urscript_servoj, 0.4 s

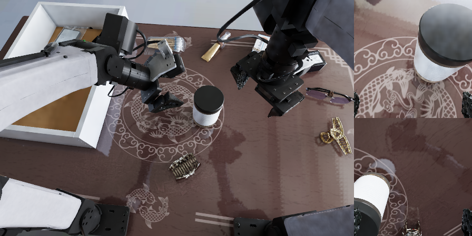R joints 14 97 89 -84 0 63, 286 -157 171, -4 -1 -100, -76 -65 4, 93. L joints -13 95 60 -28 41 48, 332 38 121, 18 -72 -67, -96 -29 5, 94. Camera 48 -11 571, 40 7 -91, 9 -100 -4
servoj([0.2412, 1.6936, 1.5509, -1.4577, 0.0066, 1.1024]) # right
rq_move(2) # right
servoj([-0.2349, 1.6518, 1.0421, -0.4852, 0.7107, 0.8374]) # left
rq_move(0) # left

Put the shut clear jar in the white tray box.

servoj([-0.1098, 1.5263, 1.4910, -1.5382, 0.0026, 0.6310]) # right
rq_move(1) # right
servoj([-0.3690, 1.7099, 1.4335, -1.0301, 0.5050, 0.8119]) # left
rq_move(1) # left
